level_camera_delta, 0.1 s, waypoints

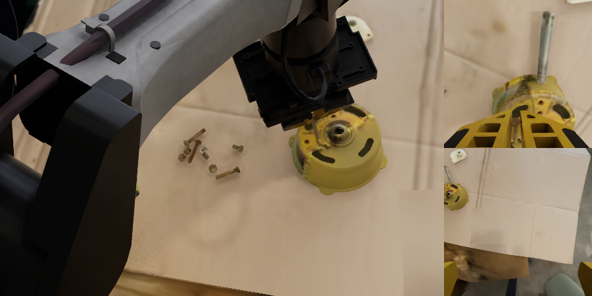R 273 395 272, 1 89 46, 100 1 -4, 94. L 41 651 428, 9 99 13, 95 -12 29, 5. Camera 705, -5 86 51, 100 6 0

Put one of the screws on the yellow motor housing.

R500500500 L501503498500500500495
